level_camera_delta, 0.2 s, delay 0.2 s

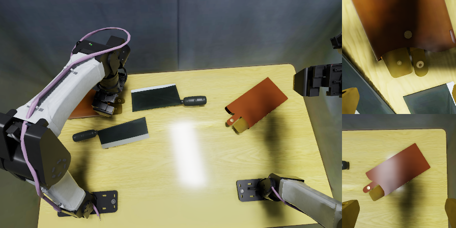R 353 398 202, -3 89 46, 100 -1 8, 88. L -209 611 239, -22 97 -4, 24 9 97, 93. Camera 697, 0 96 28, 100 0 0

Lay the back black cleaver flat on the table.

R500500500500500500501 L464488457507469490501
